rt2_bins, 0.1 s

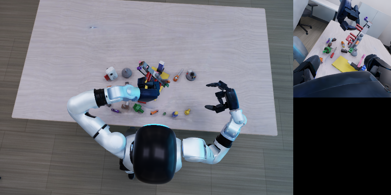R 216 -228 264, 6 97 -22, 93 3 37, 79, tips -24 45 128, -24 136 126, -51 51 53. L 285 32 258, 94 -10 -33, -32 -63 -71, 19, tips 1 70 125, 3 95 131, 43 43 56. Camera 31 27 996, 23 1 -97, 3 -100 0

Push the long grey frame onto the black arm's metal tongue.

0 128 135 131 141 128 130 92 129 130 128 129 126 128 128 128 128 128 128 128 128 128 128 255 128 128 128 128 128 128 128 128 128
